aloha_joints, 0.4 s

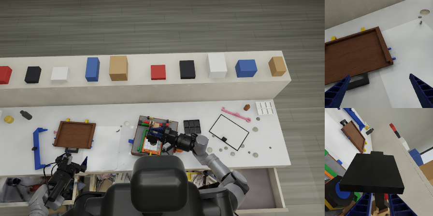R joints -24 -33 37 -77 -142 40 98, 410 12 148, 33 94 -7, 52 -12 84, 26. L joints 34 63 -5 -100 7 -13 56, 308 430 86, 84 -21 -50, -32 -93 -15, 100. Camera -1 -26 1341, 42 -2 -91, -4 -100 1
[0.588, 1.096, -0.084, -1.746, 0.126, -0.231, 0.975, 0.97, -0.421, -0.582, 0.644, -1.344, -2.474, 0.692, 1.709, 0.25]

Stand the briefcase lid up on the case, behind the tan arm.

[0.600, 1.110, -0.086, -1.615, 0.215, -0.291, 0.863, 0.98, -0.421, -0.582, 0.644, -1.344, -2.474, 0.692, 1.709, 0.25]
